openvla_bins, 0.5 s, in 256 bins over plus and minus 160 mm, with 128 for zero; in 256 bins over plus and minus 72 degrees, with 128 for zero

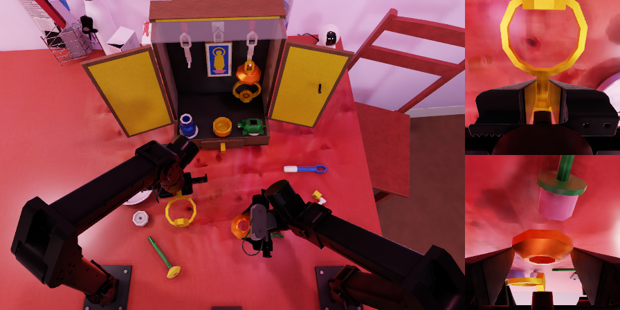R 37 196 809, -66 30 69, -2 91 -41, 66. L -150 105 832, 1 39 92, -99 14 -4, 14. Camera 861, 2 -43 -90

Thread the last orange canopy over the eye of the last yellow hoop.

129 129 130 127 128 128 72 128 129 130 128 128 129 0
